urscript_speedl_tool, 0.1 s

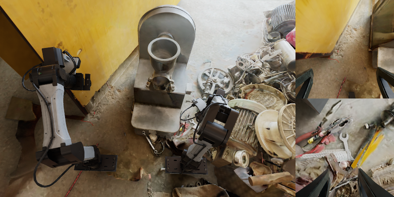R 304 946 405, -9 99 12, 84 2 53, 43. L -306 637 440, 1 87 50, 100 0 -2, 98. Camera 1070, 0 87 49, 100 0 0

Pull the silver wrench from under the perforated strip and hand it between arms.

speedl(in_tool([0.017, -0.004, 0.106, 0.04, -0.02, 0.00]), a=5) # right
rq_move(147) # right
speedl(in_tool([0.000, 0.000, 0.000, 0.00, 0.00, 0.00]), a=5) # left
rq_move(0) # left
